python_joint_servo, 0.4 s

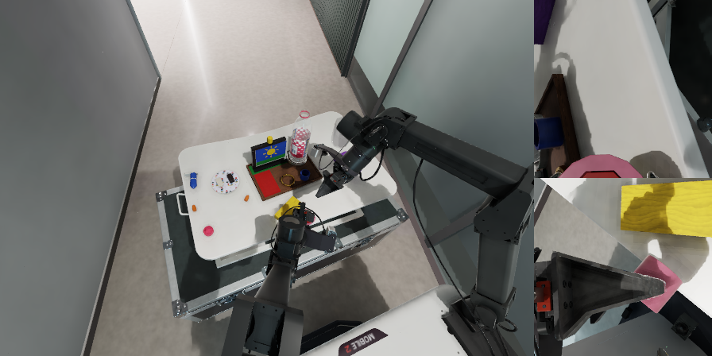R joints 19 123 117 -73 -38 -1, 393 -56 155, -8 63 -77, 37 -70 -61, 52. L joints -36 110 52 28 15 87, 380 -18 45, 52 -69 -51, -49 25 -84, 38. Camera 142 209 709, 52 -20 -83, -37 -93 0
right.servo_j([0.325, 2.139, 2.042, -1.277, -0.657, -0.019])
right.gripper.move(0.052)
left.servo_j([-0.620, 1.927, 0.903, 0.491, 0.255, 1.513])
left.gripper.move(0.038)

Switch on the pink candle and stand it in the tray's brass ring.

right.servo_j([0.366, 2.254, 2.249, -1.429, -0.644, 0.052])
right.gripper.move(0.053)
left.servo_j([-0.641, 1.893, 0.758, 0.746, 0.179, 1.774])
left.gripper.move(0.000)
